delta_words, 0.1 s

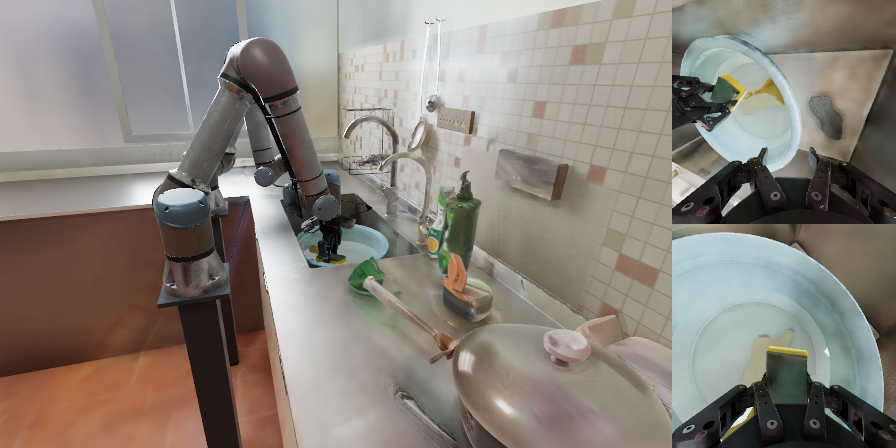R -21 608 1132, 0 100 0, -44 0 -90, 54. L -27 518 1357, 47 86 -19, -26 34 90, 67. Camera 701, 0 38 92, 100 0 0

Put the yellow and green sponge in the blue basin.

R right 1 down 2 tipaway 0 close 40 L right 0 tipaway 0 close 1
